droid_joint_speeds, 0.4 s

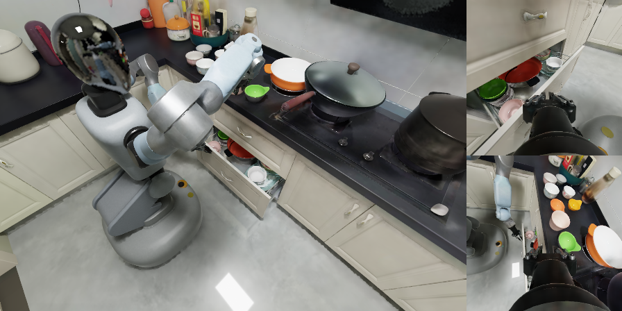R joints -66 -48 51 102 76 -20 -56, 468 -182 778, 34 40 -85, 94 -16 30, 34. L joints 155 59 -67 -110 -85 -14 -31, 385 -23 271, 44 -58 -69, -79 -62 2, 12. Camera -108 -725 1334, 43 43 -79, 72 -70 1

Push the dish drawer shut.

[0.00, 0.00, 0.00, 0.00, 0.00, 0.00, 0.00, 0.67, 0.02, 0.10, -0.10, 0.24, -0.28, -0.12, -0.02, 0.85]
